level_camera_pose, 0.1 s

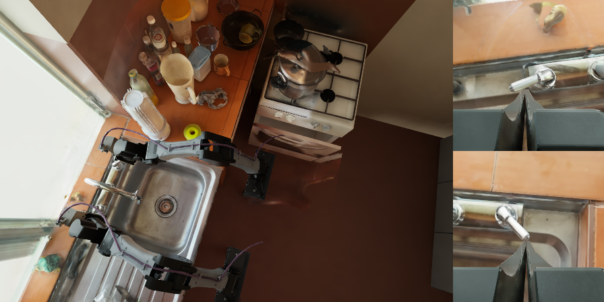R -448 1031 271, -83 53 17, 20 0 98, 0. L -551 1034 10, -77 54 35, 42 0 91, 0. Camera 1116, 0 96 27, 100 0 0
R388758318417553517520500598000 L362758252423554535542500591000

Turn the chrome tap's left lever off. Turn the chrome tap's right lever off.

R380764322417554516519500598000 L352763253424555534542500591000
